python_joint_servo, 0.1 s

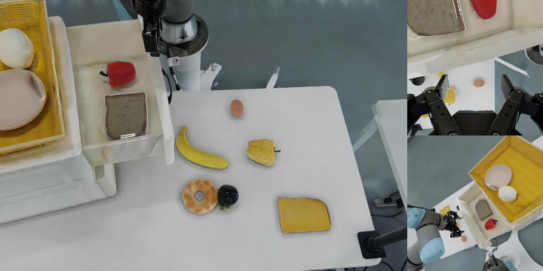R joints 131 -71 -104 -97 91 107, 346 134 364, -3 0 -100, -91 -40 3, 78. Camera 830 466 999, -42 -17 -89, -42 91 3
arm.servo_j([2.288, -1.247, -1.807, -1.687, 1.592, 1.874])
arm.gripper.move(0.078)

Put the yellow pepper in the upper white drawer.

arm.servo_j([2.355, -1.357, -1.815, -1.569, 1.593, 1.958])
arm.gripper.move(0.079)
